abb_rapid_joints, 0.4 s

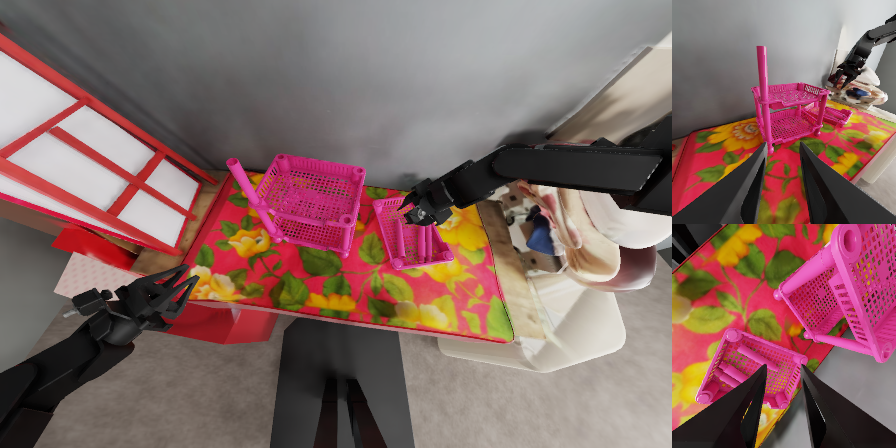R joints -74 49 99 -104 -15 44 17, 494 -158 255, 15 42 -89, 76 52 38, 38. L joints -44 -36 27 104 28 -48 22, 327 336 280, 79 -61 -5, -61 -79 0, 36. Torso joints 14. Base. Camera 218 27 671, 51 0 -86, 0 -100 0
T_ROB_R: MoveAbsJ [-74.5,49.4,99.5,-104.2,-15.4,43.9,16.8], vmax, fine, tool0;
T_ROB_R: g_MoveTo 38.2;
T_ROB_L: MoveAbsJ [-44.3,-36.4,27.3,103.7,27.5,-48.0,21.7], vmax, fine, tool0;
T_ROB_L: g_MoveTo 36.0;
Set_torso [13.8];
Set_base [0.0,0.0,0.0];

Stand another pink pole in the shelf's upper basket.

T_ROB_R: MoveAbsJ [-76.1,45.3,106.5,-103.3,16.4,51.4,4.6], vmax, fine, tool0;
T_ROB_R: g_MoveTo 39.3;
T_ROB_L: g_MoveTo 35.7;
